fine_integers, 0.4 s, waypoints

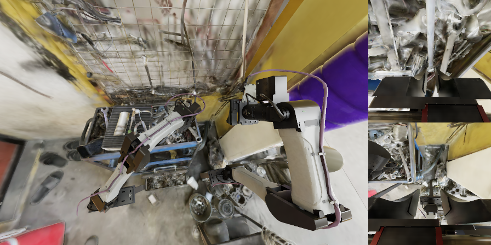R 231 -311 284, 51 -1 -86, -5 -100 -2, 59. L 314 -104 49, 30 5 -95, 56 -82 14, 21. Camera 50 -6 731, 40 -15 -90, -17 -98 8
23139,-31068,28420,-30245,755,-8337,5918,31409,-10385,4871,29103,9373,4749,2127

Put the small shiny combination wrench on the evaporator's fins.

23137,-31062,28400,-30252,740,-8336,5962,31579,-10262,6184,28910,9357,4902,1506
